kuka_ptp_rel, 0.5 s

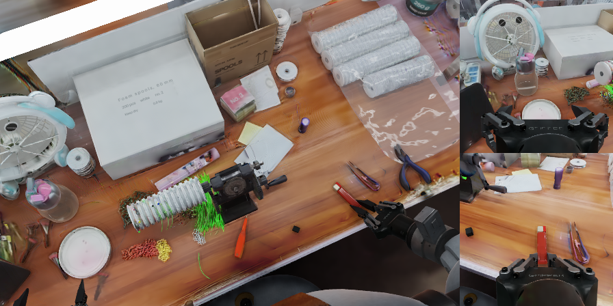R joints -129 68 50 120 12 -13 -23, 216 -312 10, 67 22 -70, 32 -95 0, 16. L joints 129 -72 -73 -135 -27 30 31, 295 343 172, 78 -21 -59, -26 -97 1, 102. Camera 118 60 1018, 32 -14 -94, -40 -92 0

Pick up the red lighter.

R: PTP_REL {A1 -1.13, A2 0.12, A3 1.02, A4 1.54, A5 0.57, A6 -0.44, A7 -0.10}
R: GRIP(0.0)
